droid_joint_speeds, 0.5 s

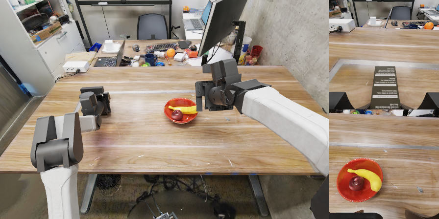R joints 18 104 90 -29 10 10, 469 -126 171, 73 5 -68, 7 -100 -1, 74. L joints 11 144 95 30 6 2, 647 359 10, 95 8 -32, 8 -100 -1, 38. Camera 25 36 634, 69 1 -73, 0 -100 -2

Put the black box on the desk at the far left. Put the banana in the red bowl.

[0.00, 0.01, 0.01, -0.01, 0.00, -0.01, 0.00, 0.00, -0.11, -0.05, -0.03, -0.01, 0.00, 0.11]
